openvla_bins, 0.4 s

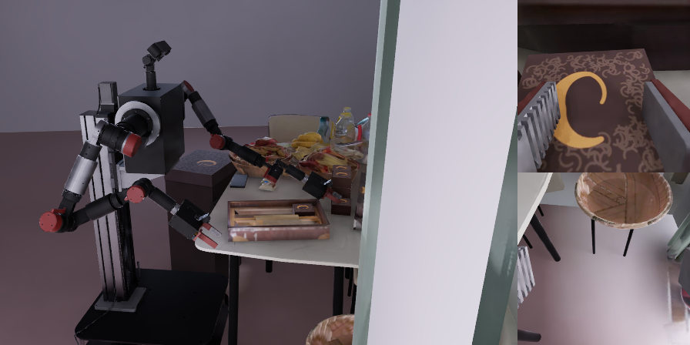R -145 221 1568, 78 61 13, -8 31 -95, 70. L 346 114 2046, 85 52 -6, -26 32 -91, 42. Camera 870, 0 -94 -34

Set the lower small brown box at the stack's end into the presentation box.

128 128 128 128 128 128 255 130 130 127 128 128 128 153
